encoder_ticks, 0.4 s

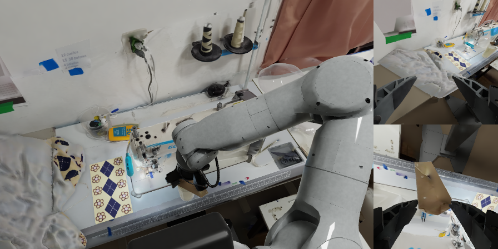R joints -142 57 133 -126 -8 -18 48, 333 -94 148, 14 3 -99, -21 98 0, 70. L joints 142 -44 -169 -99 -29 28 -82, 260 509 268, 71 -40 -59, -50 -86 -2, 79. Camera -2 9 892, 57 -18 -80, -31 -95 0
431,2692,3561,617,1961,1840,2591,70,3663,1551,127,920,1722,2367,1114,79

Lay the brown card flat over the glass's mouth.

432,2687,3559,613,1953,1840,2585,79,3663,1551,127,920,1722,2367,1114,79
